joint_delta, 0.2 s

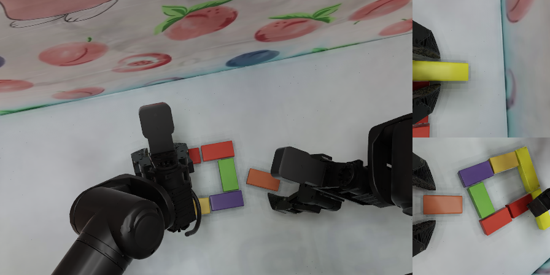R joints -47 -45 108 -98 -52 21 -13, 259 -104 19, 20 41 -89, 89 -45 0, 47. L joints -8 21 -46 -88 61 33 55, 361 99 19, 45 8 -89, 1 -100 -8, 40. Camera 177 45 1011, 19 -4 -98, -20 -98 0

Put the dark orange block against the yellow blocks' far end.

R499505501503502505500456 L503506505479509508514501
